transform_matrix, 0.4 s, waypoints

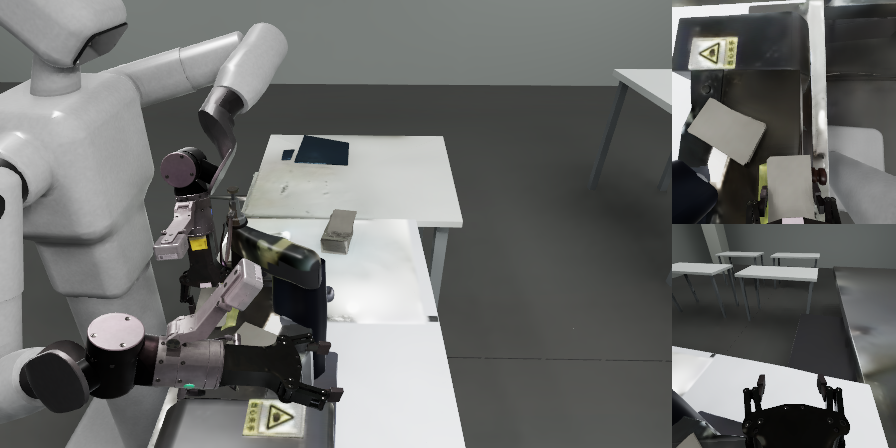R 463 -330 282, 92 26 -31, 27 -96 0, 71. L 228 -90 167, 11 -30 -95, -99 -11 -9, 62. Camera 506 -770 790, -6 84 -54, 100 7 0
right matrix: 0.295 0.270 0.916 0.463 0.081 -0.963 0.258 -0.330 0.952 -0.002 -0.306 0.282; gripper: 0.071
left matrix: 0.076 -0.990 0.115 0.228 -0.948 -0.108 -0.299 -0.090 0.309 -0.086 -0.947 0.167; gripper: 0.062

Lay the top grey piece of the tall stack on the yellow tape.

left matrix: 0.067 -0.992 0.109 0.237 -0.949 -0.097 -0.299 -0.089 0.307 -0.083 -0.948 0.161; gripper: 0.055
